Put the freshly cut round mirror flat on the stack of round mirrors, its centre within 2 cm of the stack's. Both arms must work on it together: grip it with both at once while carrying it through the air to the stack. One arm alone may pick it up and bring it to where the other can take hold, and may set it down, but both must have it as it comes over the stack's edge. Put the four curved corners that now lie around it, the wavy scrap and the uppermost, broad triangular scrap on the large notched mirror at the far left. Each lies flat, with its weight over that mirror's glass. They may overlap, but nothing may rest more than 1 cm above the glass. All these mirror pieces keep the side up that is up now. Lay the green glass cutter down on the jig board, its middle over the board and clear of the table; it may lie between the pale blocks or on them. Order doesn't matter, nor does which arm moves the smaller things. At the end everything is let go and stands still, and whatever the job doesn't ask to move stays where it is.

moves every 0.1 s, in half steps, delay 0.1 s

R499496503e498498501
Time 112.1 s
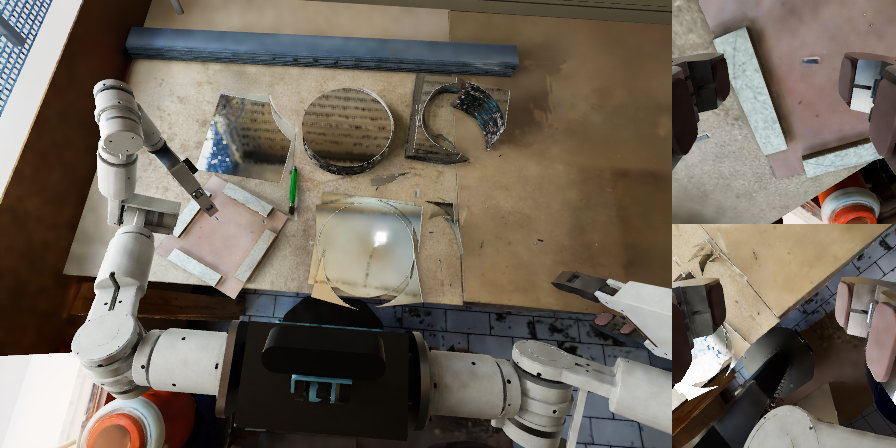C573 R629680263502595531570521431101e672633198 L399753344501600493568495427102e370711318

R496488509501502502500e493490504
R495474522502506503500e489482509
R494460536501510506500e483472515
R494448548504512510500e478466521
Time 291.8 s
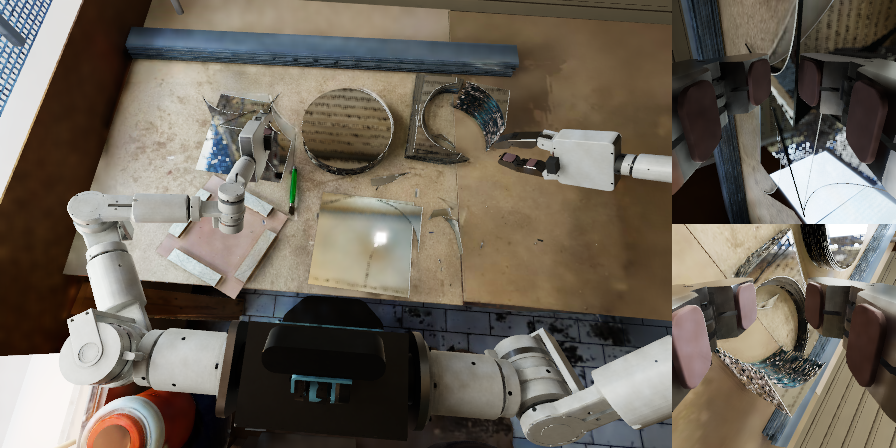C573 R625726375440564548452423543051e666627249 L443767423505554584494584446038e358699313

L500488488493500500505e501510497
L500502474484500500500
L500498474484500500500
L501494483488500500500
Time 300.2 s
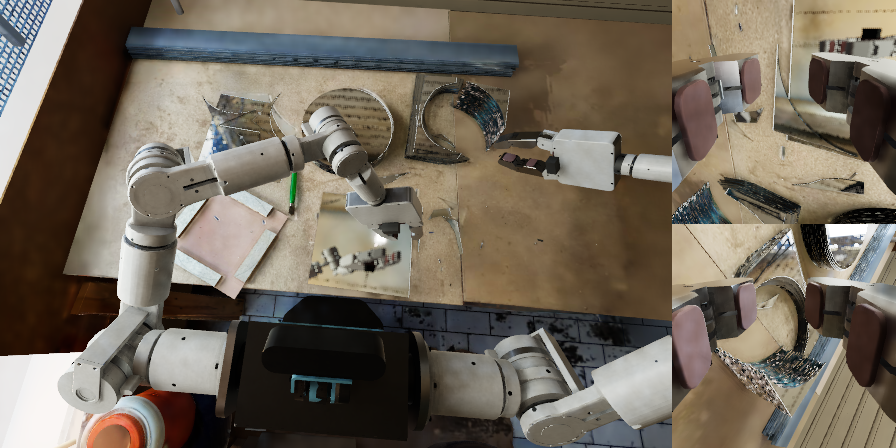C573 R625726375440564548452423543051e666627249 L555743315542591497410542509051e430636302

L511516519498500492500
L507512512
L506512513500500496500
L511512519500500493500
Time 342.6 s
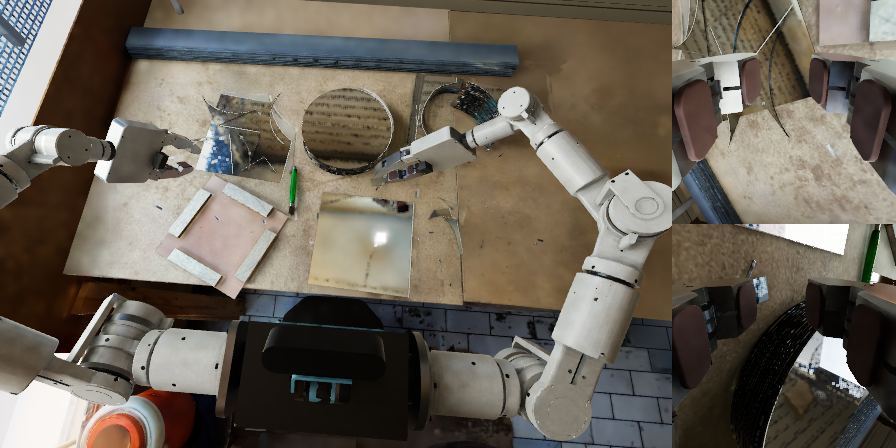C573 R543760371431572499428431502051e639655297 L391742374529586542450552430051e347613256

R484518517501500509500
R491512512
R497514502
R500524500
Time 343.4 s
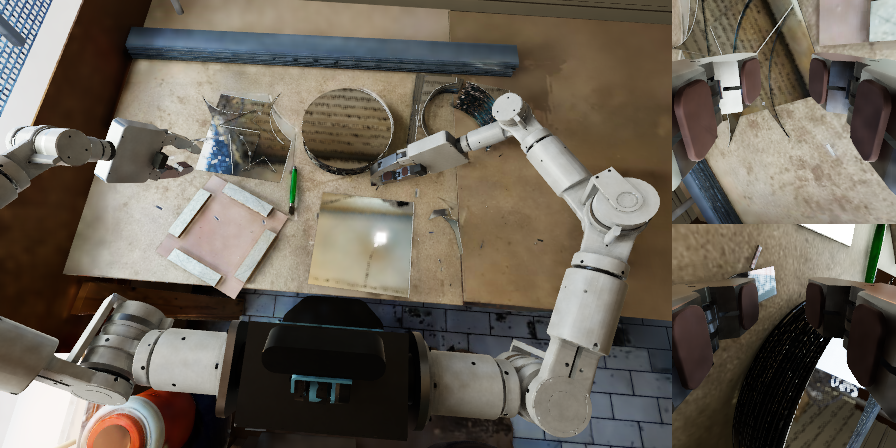C573 R540767374427568499432427502050e638663300 L391742374529586542450552430051e347613256

R527502507500502500500
R526502505
R524502504500502500500
R523500507500504500500
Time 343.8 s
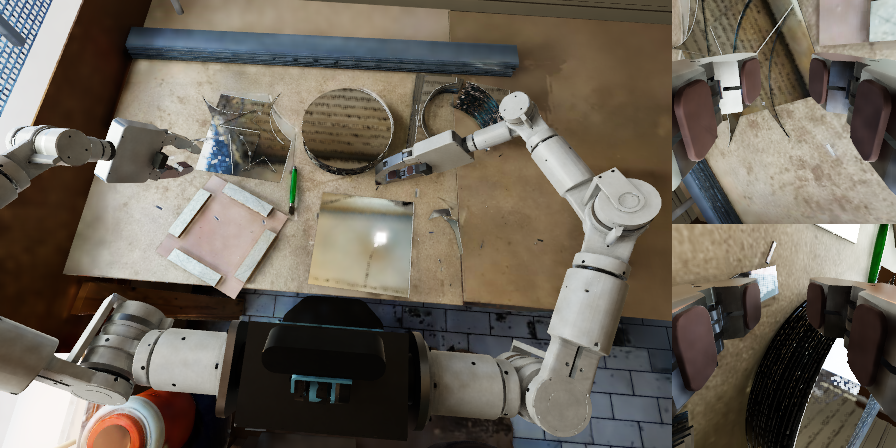C573 R545768375427568499432427502051e640664300 L391742374529586542450552430051e347613256

R527500507
R529502506500502500500
R527502507500504500500
R527500507
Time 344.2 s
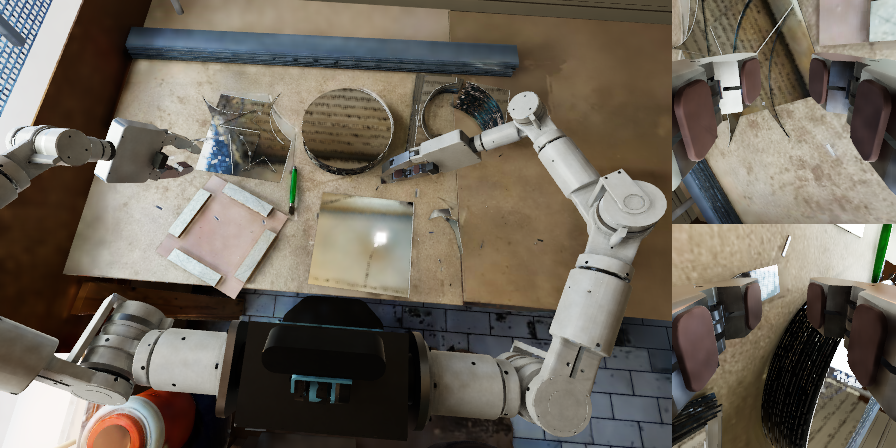C573 R550768376427568501432427504050e642664299 L391742374529586542450552430051e347613256

R529500508500502500500
R518502506
R517502501500504500500
R523500500
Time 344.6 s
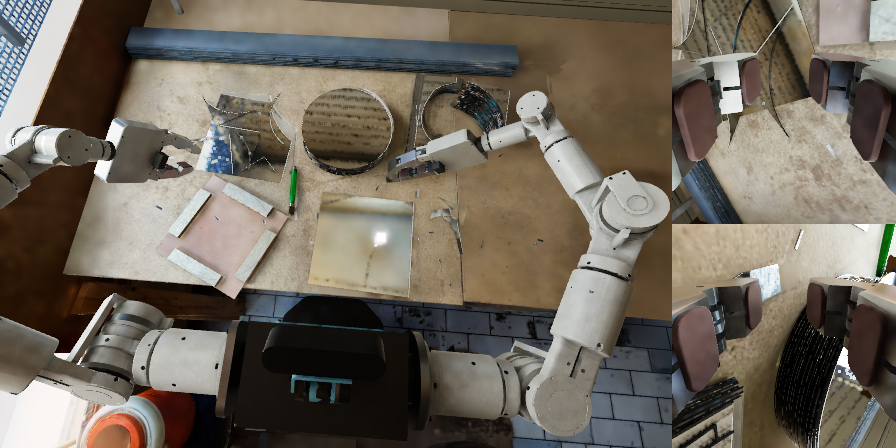C573 R555768377427568502432427505050e644665298 L391742374529586542450552430051e347613256

R529500498500504500500
R528500499500506500500
R529500498
R529500498500504500500
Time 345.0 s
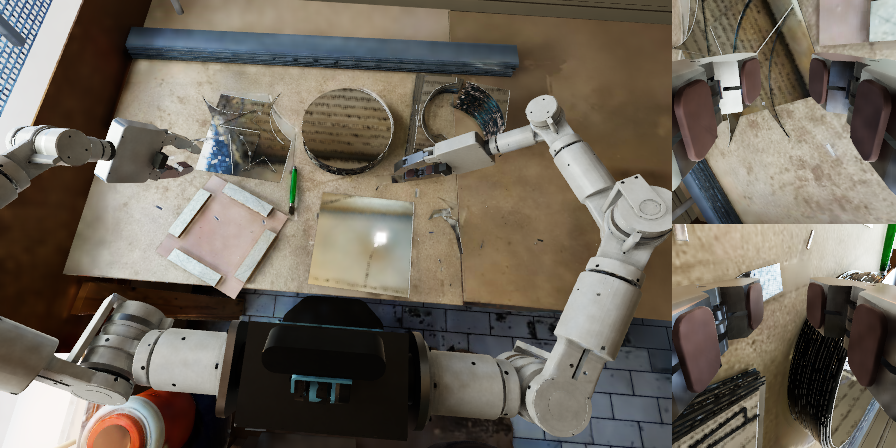C573 R561768377427568504432427507050e648664295 L391742374529586542450552430051e347613256

R528502499
R527500498500504500500
R528500499500506500500
R528502497
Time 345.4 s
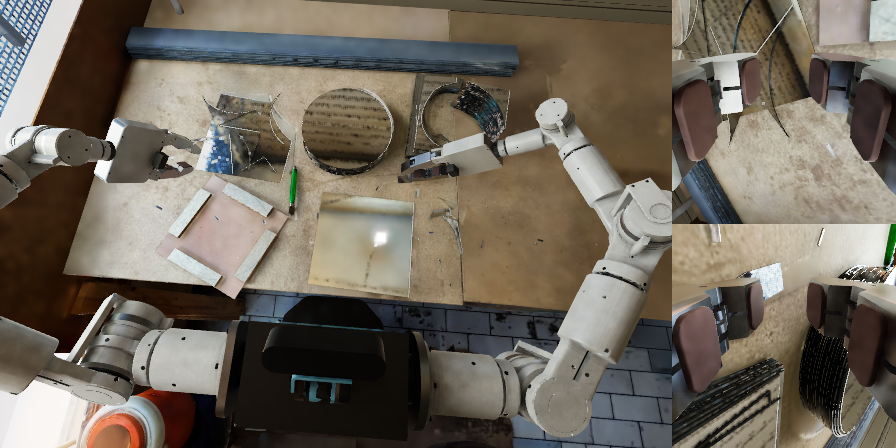C573 R566768377427568507433427509050e652663293 L391742374529586542450552430051e347613256

R529502498500504500500
R527500498500504500500
R528500497500504500500
R528500499500504500500
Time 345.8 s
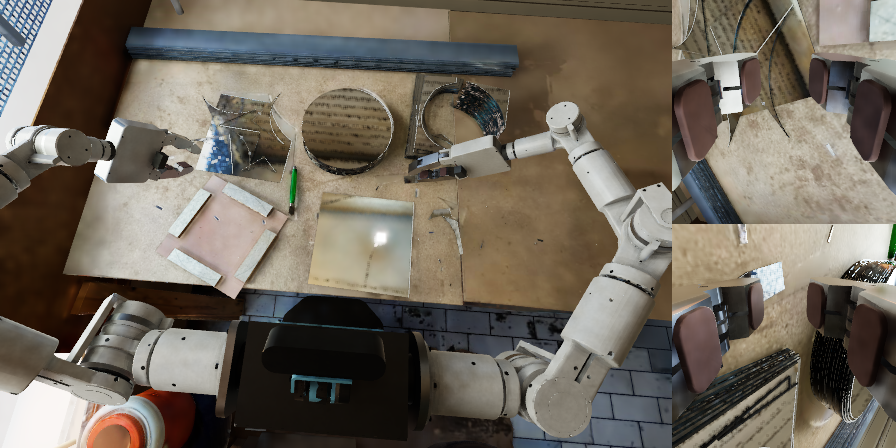C573 R572768376427568509433427511050e656663290 L391742374529586542450552430051e347613256

R529500498500504500500
R529500498500506500500
R529500498
R527500498500504500500
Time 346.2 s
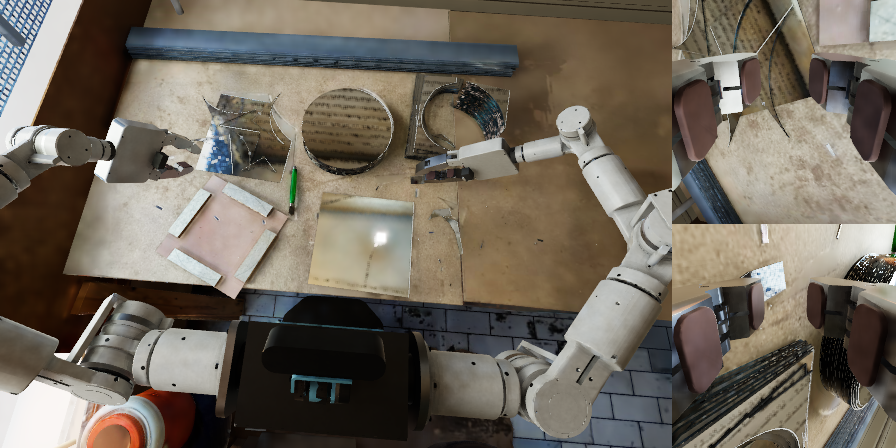C573 R578768376427568511434426514050e659662287 L391742374529586542450552430051e347613256

R526502496
R528502492499502498500
R527500495
R526500493500504500500
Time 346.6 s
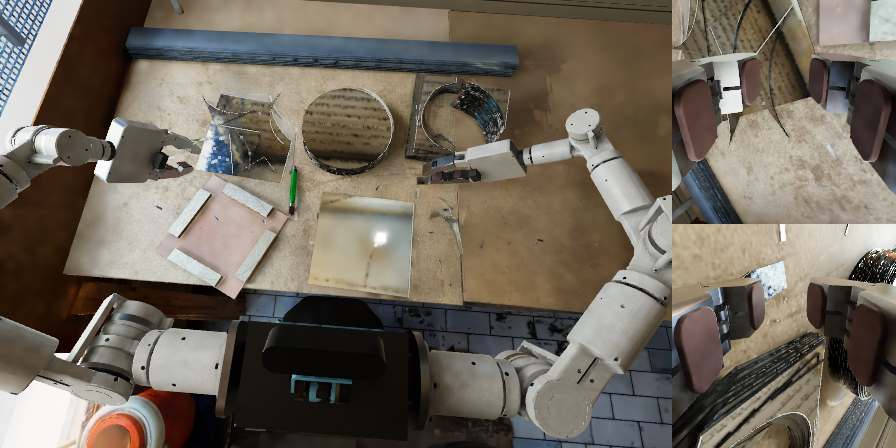C573 R584768375428568513434427515050e662662285 L391742374529586542450552430051e347613256

R528500492
R527500491
R525500492
R525500492500502500500
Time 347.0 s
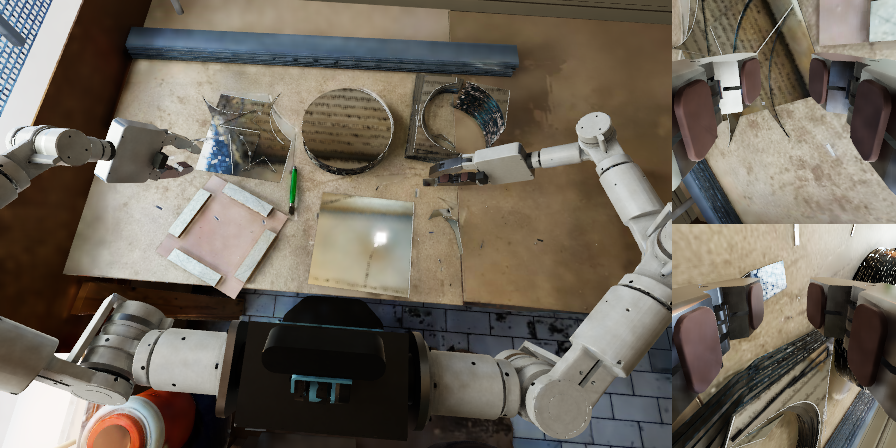C573 R590768374428568514434427516051e664662282 L391742374529586542450552430051e347613256

R525502492
R526502489
R527500491500502500500
R527500491
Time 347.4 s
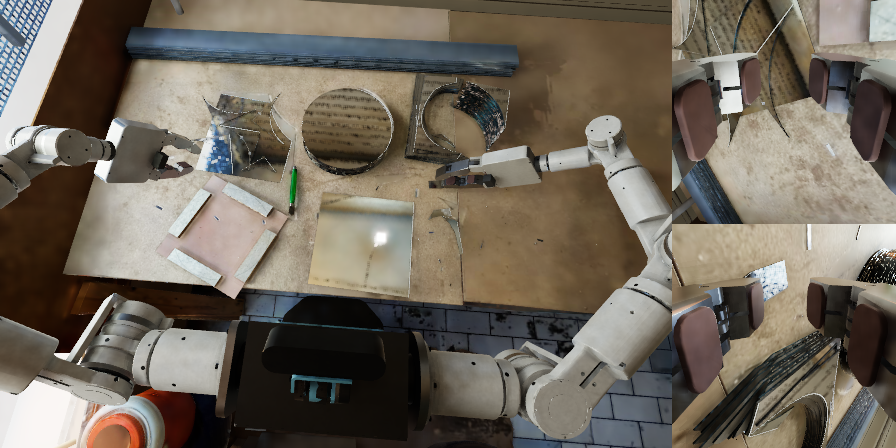C573 R595768372428568515434427517050e667662279 L391742374529586542450552430051e347613256

R526500489
R524500490500502500500
R527500491
R529500489
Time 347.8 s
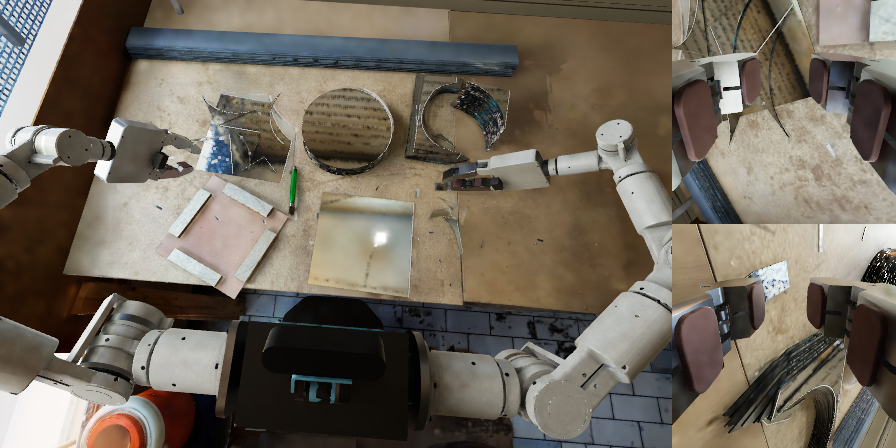C573 R600768369428568516434427518050e669662276 L391742374529586542450552430051e347613256

R527500491500502500500
R524502490
R523502488
R525500487
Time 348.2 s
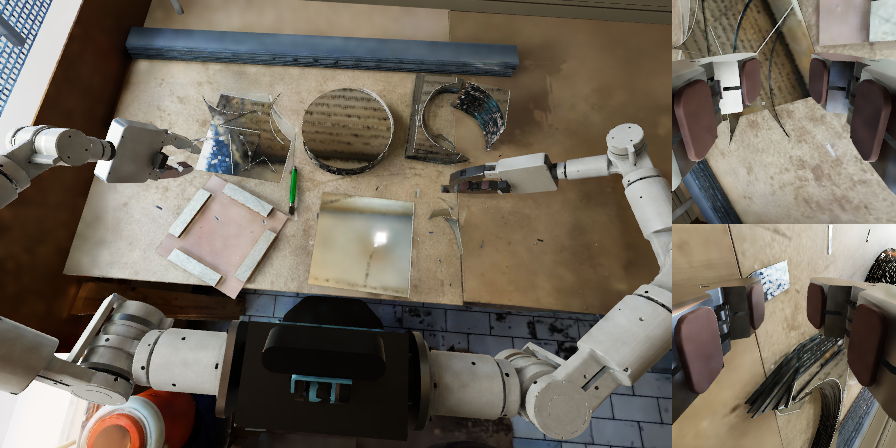C573 R606768367428568516435427518050e672662274 L391742374529586542450552430051e347613256

R525500487
R525502487
R524500485
R522500486
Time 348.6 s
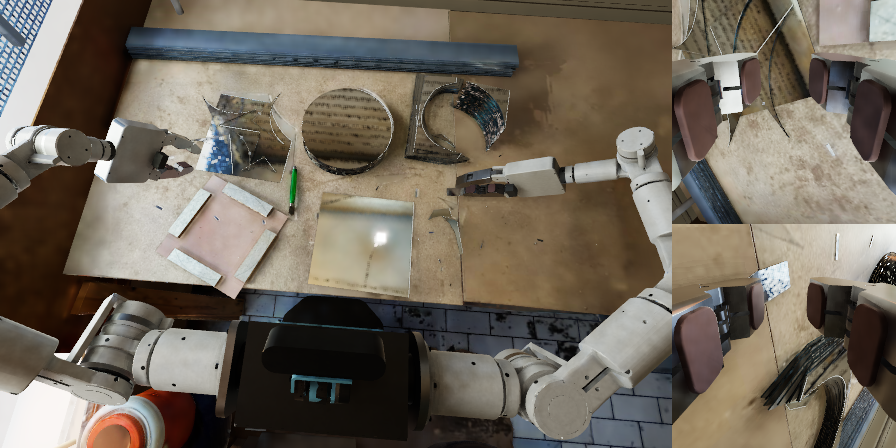C573 R611768364428568516435427518050e673662271 L391742374529586542450552430051e347613256

R521502485
R522500482
R521500480500498500500
R520500479
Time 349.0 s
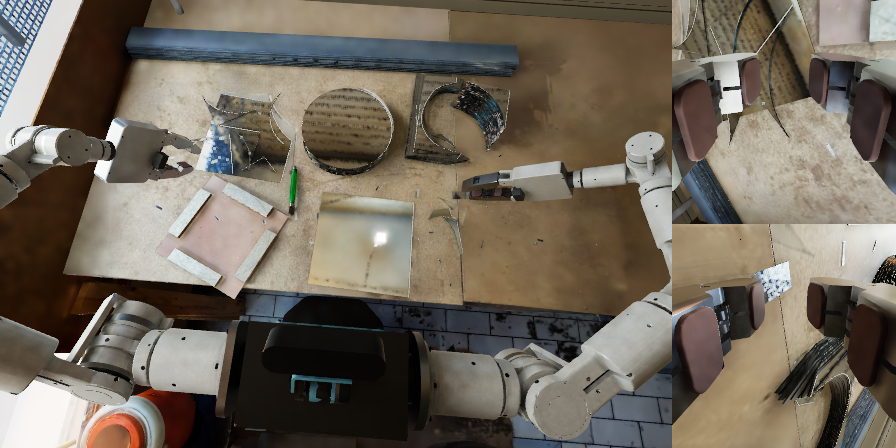C573 R616768361428568516434427518051e675663269 L391742374529586542450552430051e347613256

R519500481
R519502481500498500500
R519502481
R519500481500498500500
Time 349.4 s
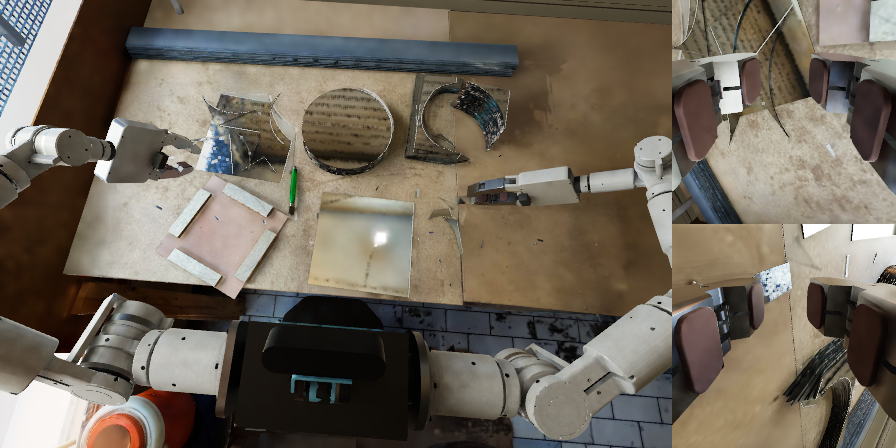C573 R619768357428568515434427517051e677663266 L391742374529586542450552430051e347613256

R521500480
R522500482500498500500
R521500480
R519502481500498500500
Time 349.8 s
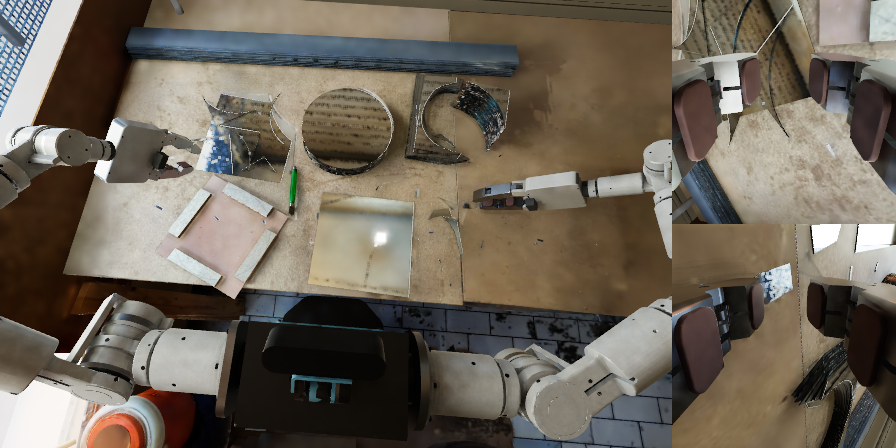C573 R624768352428568514434427516050e678663264 L391742374529586542450552430051e347613256

R519502481500496500500
R519500481
R521500480499498498500
R521502480
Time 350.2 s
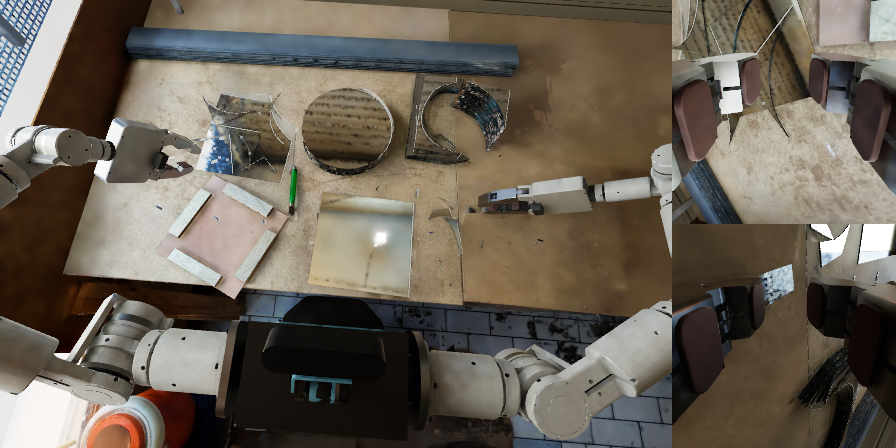C573 R628768348428568512434427514050e679664263 L391742374529586542450552430051e347613256

R519500481500498500500
R519500481500496500500
R513502478500494500500
R508502474500490500500
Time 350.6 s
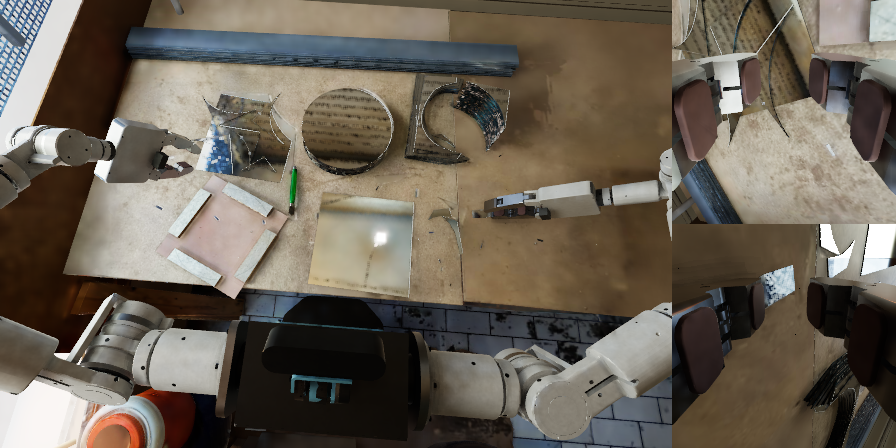C573 R632768344428568510433427512051e680664262 L391742374529586542450552430051e347613256

R508500474500488500500
R508502474498490501500
R506502475500490500500
R505502485500494500500
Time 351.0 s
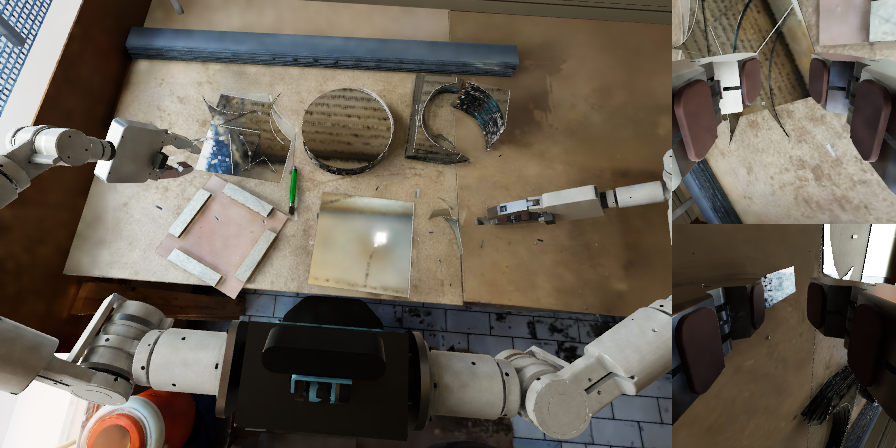C573 R633768338427568504432427507050e679666264 L391742374529586542450552430051e347613256

R506500482500494500500
R506502475500490500500
R508502474500488500500
R508502474499488498500
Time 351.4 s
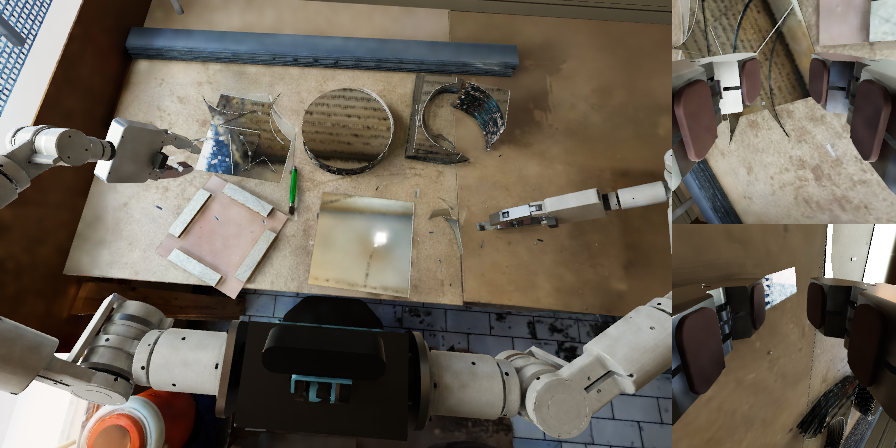C573 R635768333427568500432427502050e679666265 L391742374529586542450552430051e347613256

R506500475499490498500
R504500484
R506502482498494501500
R507500477498490501500
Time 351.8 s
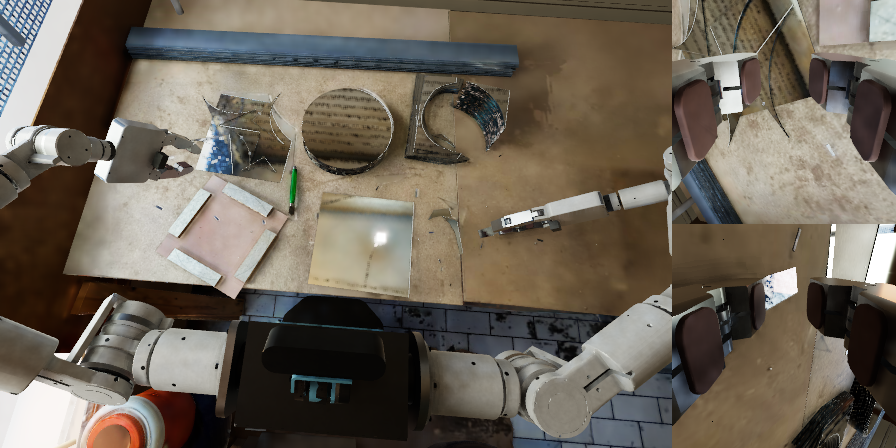C573 R636768328427568494432427497050e678667267 L391742374529586542450552430051e347613256

R506502475500490500500
R505502474500488500500
R508500474500488500500
R505502485500494500500
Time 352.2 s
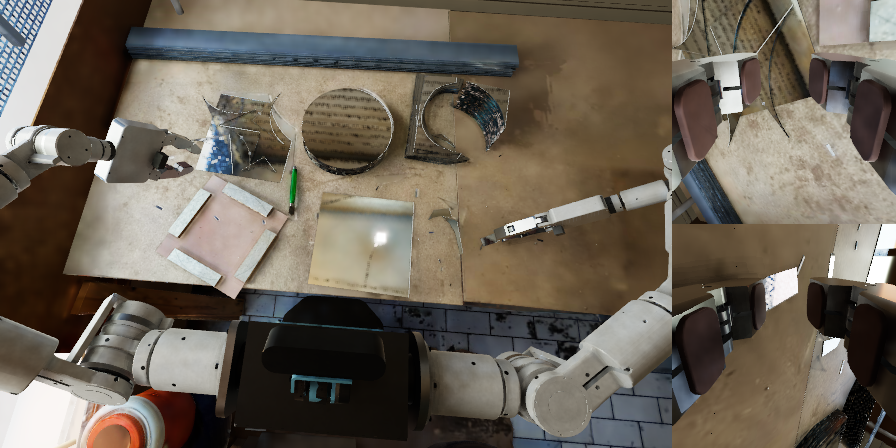C573 R637768322428568488433427491050e677668269 L391742374529586542450552430051e347613256

R504502484500494500500
R503500475500488500500
R504500472499486498500
R502502473499486498500
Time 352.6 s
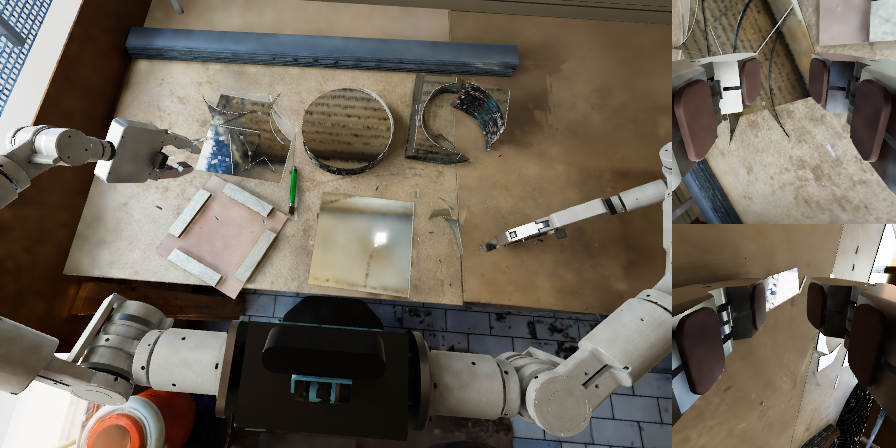C573 R638768318429568482433427486050e676668270 L391742374529586542450552430051e347613256

R503500482500492500500
R503500482500492500500
R500502474500486500500
R499502472500484500500
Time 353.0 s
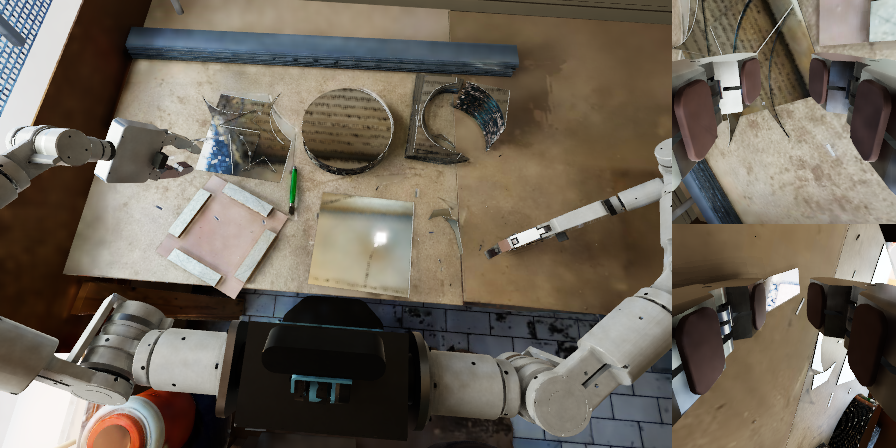C573 R639768313431568477435427480050e675668271 L391742374529586542450552430051e347613256

R500500477500486500500
R502500476499488498500
R500502474497486499500
R499500472498484501500
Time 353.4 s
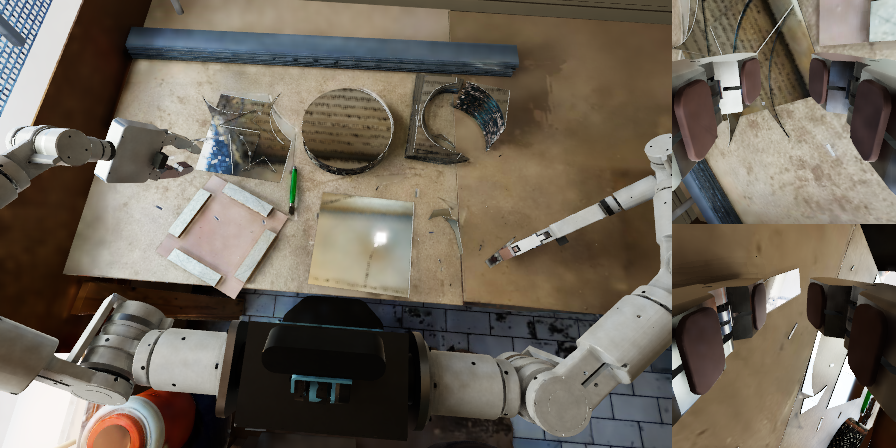C573 R639768307434568469437427473049e674668273 L391742374529586542450552430051e347613256

R500502477500486500500
R502500476500486500500
R500500474500486500500
R499500472500486500500
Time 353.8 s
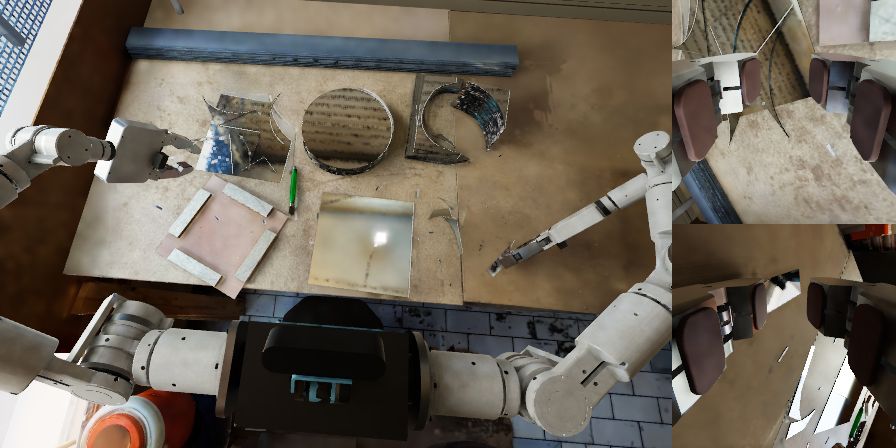C573 R639768302438568461441427466049e673667275 L391742374529586542450552430051e347613256

R502500476500486500500
R502500476499486498500
R500500474499486498500
R499500472500484500500
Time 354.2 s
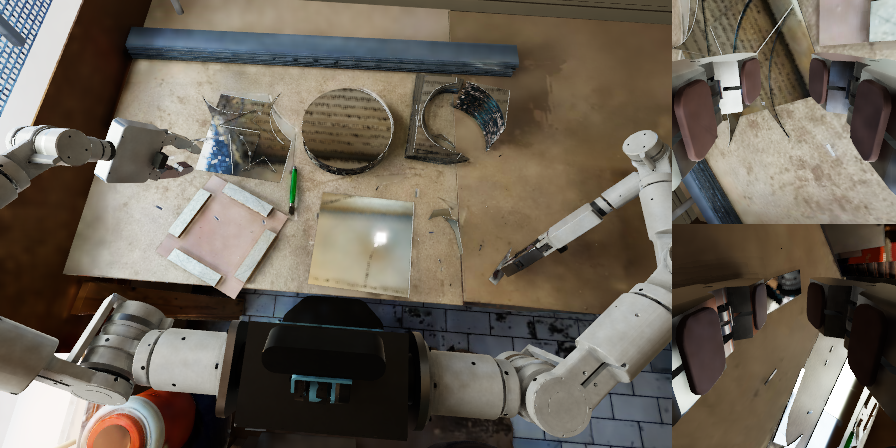C573 R639768296443568455444427460049e672666274 L391742374529586542450552430051e347613256

R500500477500486500500
R500500477500488500500
R500500474500486500500
R502500473500484500500
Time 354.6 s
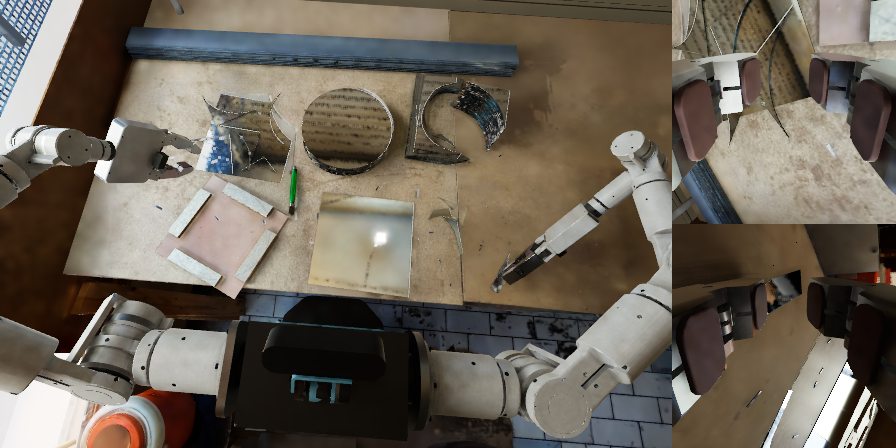C573 R639768290448568449449427454049e672664274 L391742374529586542450552430051e347613256

R502500473500486500500
R502500476500488500500
R501500478500490500500
R499500479500490500500
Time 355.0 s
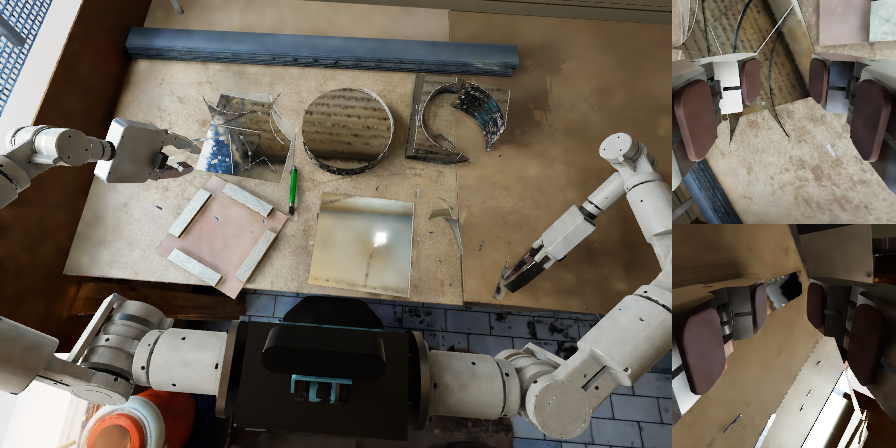C573 R639768285454568444454427449049e672662273 L391742374529586542450552430051e347613256

R500500481500490500500
R501500483500492500500
R501500486499494498500
R500500488499494498500
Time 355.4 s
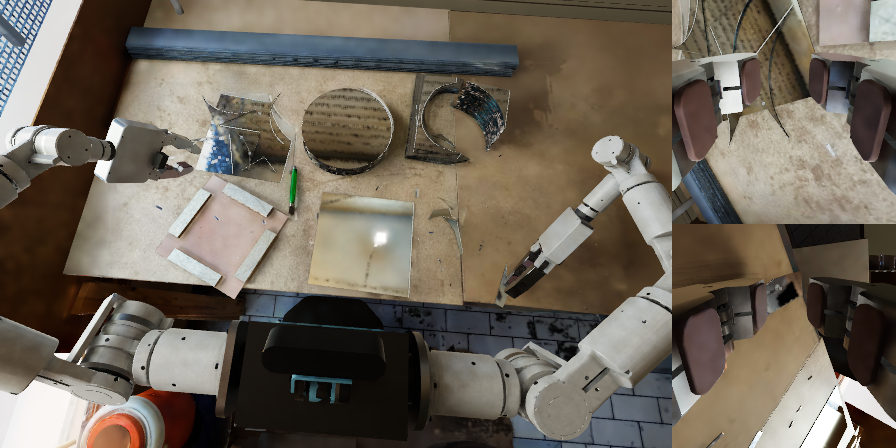C573 R639768281458568441458427446049e672661272 L391742374529586542450552430051e347613256

R501500490500494500500
R501500490
R501500490500496500500
R501500490500494500500
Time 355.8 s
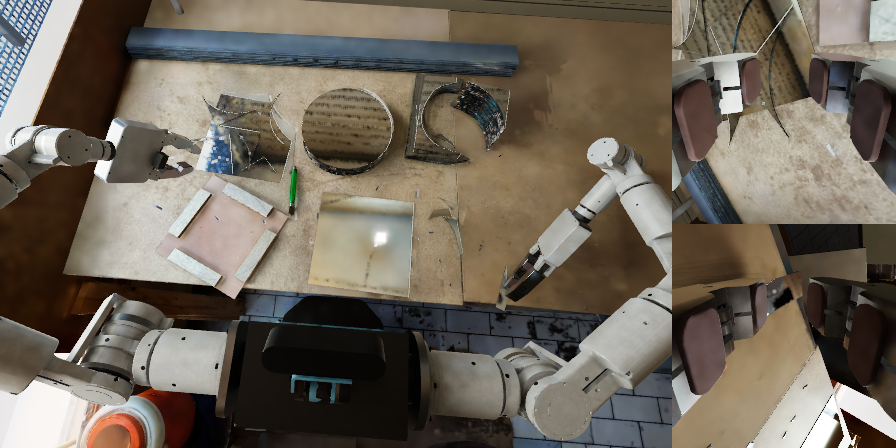C573 R639768279460568439460427445049e673660272 L391742374529586542450552430051e347613256

R499500491
R500500493500496500500
R501500495
R501502495500496500500
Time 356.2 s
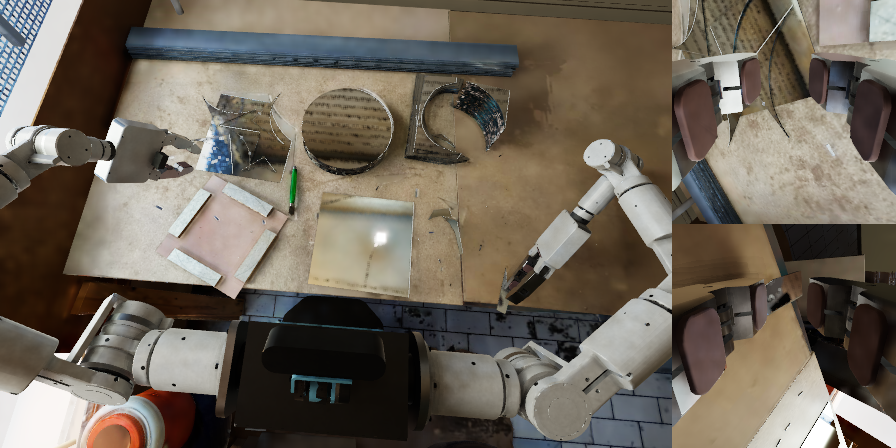C573 R639768277462568438461427443049e673660271 L391742374529586542450552430051e347613256

R500502493
R500500493
R501500495500498500500
R500500496
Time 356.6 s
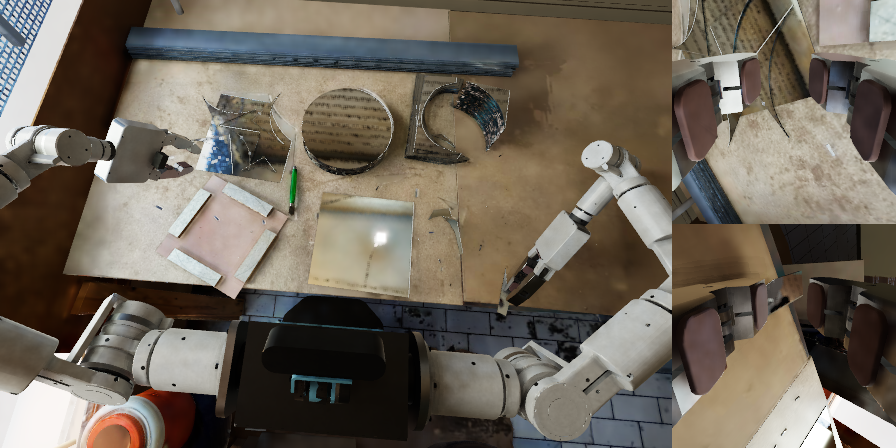C573 R639768276463568437463427442048e673659271 L391742374529586542450552430051e347613256

R500500496500498500500
R500500496
R500500496499498498500
R502500496499496498500
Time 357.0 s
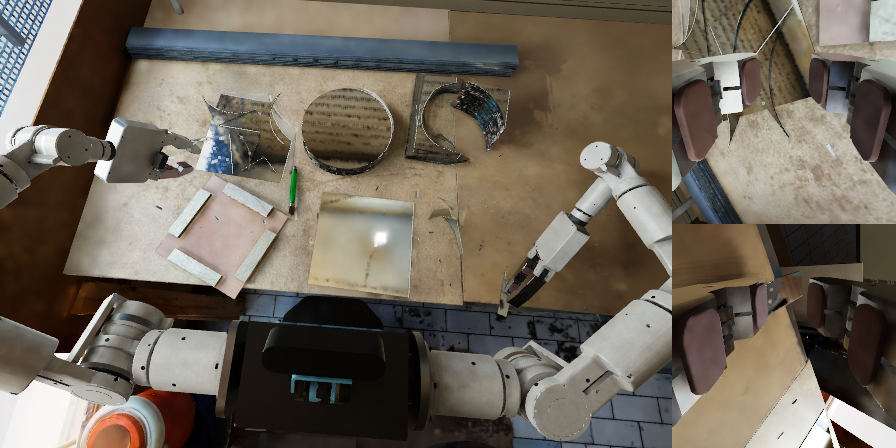C573 R639768275464568437464427442049e673659271 L391742374529586542450552430051e347613256

R502500496
R500500496
R500500496500498500500
hold
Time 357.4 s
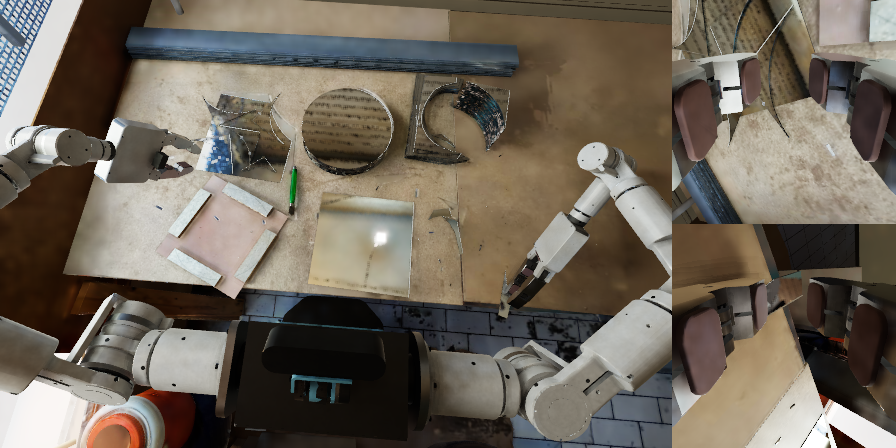C573 R639768274466568436464427442049e673659271 L391742374529586542450552430051e347613256

hold
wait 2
R499500494
R497500488
R499500487
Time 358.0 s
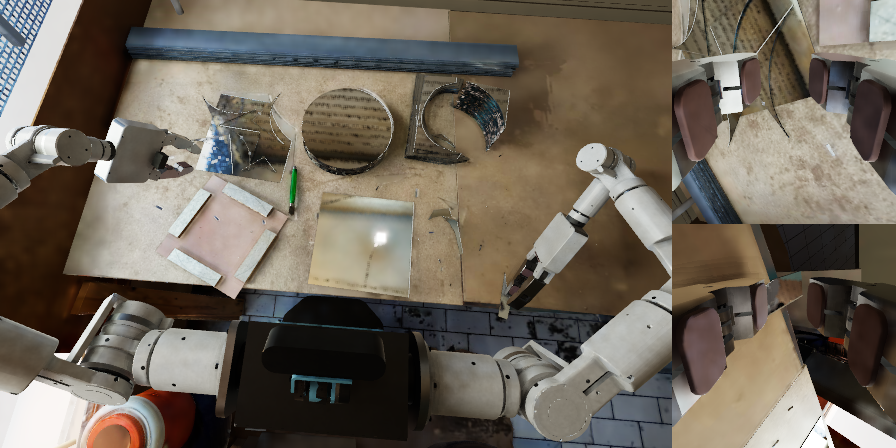C573 R639768273466568435465427441049e673658270 L391742374529586542450552430051e347613256

R499500487
R499494494
R500486500
R501476502
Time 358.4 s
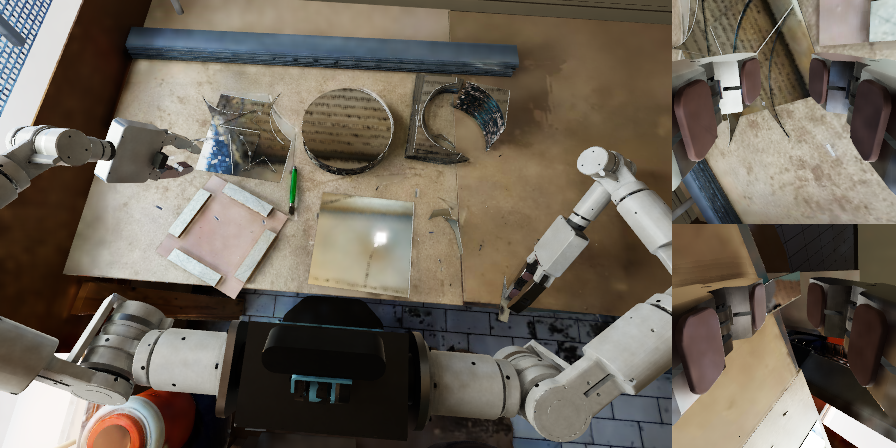C573 R639768271466568435465427441051e674657268 L391742374529586542450552430051e347613256

R502468503
R534456517508500498500
R564444529515500493500
R571440532516502492500
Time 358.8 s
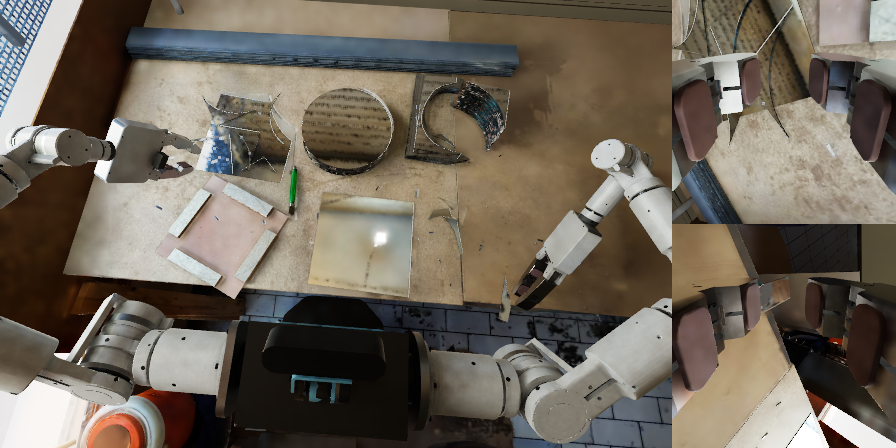C573 R644760273467571438464430439051e674654265 L391742374529586542450552430051e347613256

R571440532515502493500
R572440533515500493500
R572440533516500492500
R539466518509502495500
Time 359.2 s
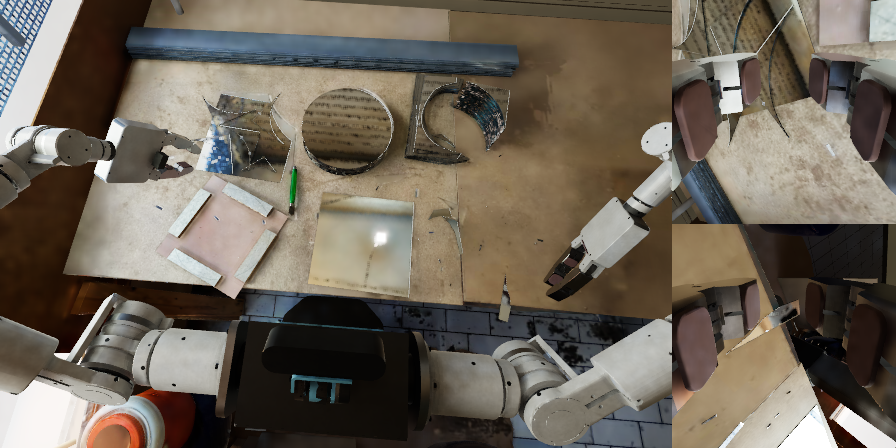C573 R660747280471579447460439432051e675648260 L391742374529586542450552430051e347613256

R508492505
hold
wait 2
R498504497499502503500e504504495
R492514486500508507500e516512483
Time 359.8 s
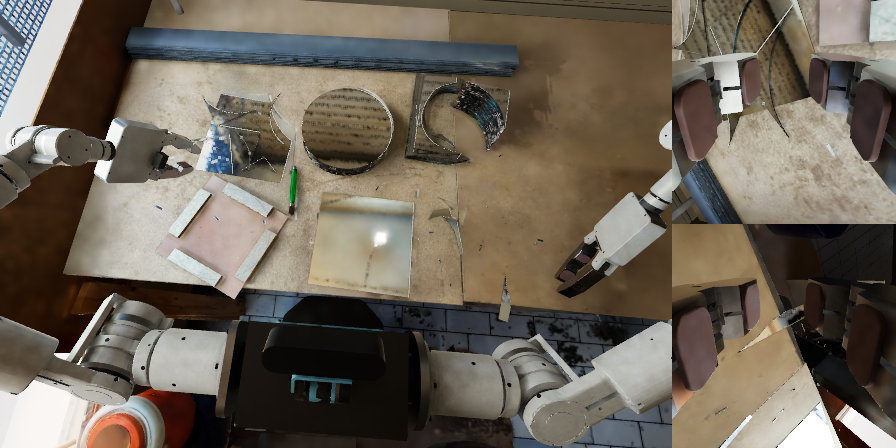C573 R663744281472581449458441430051e675647258 L391742374529586542450552430051e347613256

R484526470499516514500e529524466
R477536458498524524500e539536453
R468544452497530530500e545550440
R460546447497538533500e549560423
